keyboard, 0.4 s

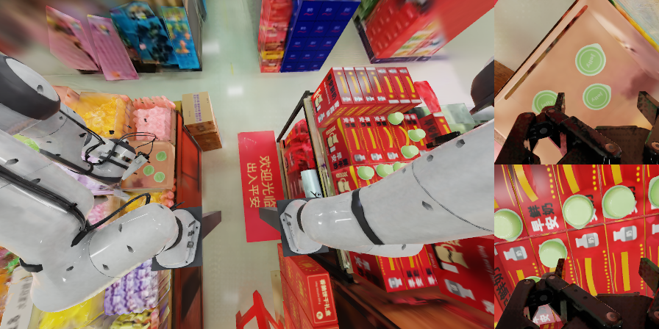R 799 523 218, -1 100 0, -100 -1 9, 88. L -571 876 204, 2 100 -8, -65 -4 -76, 87. Camera 1094, 5 97 26, 100 -5 0

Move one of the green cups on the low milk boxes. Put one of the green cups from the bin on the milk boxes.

R> d9 f53 s23 e14 L> d6 f42 s9 k1 e16 l2
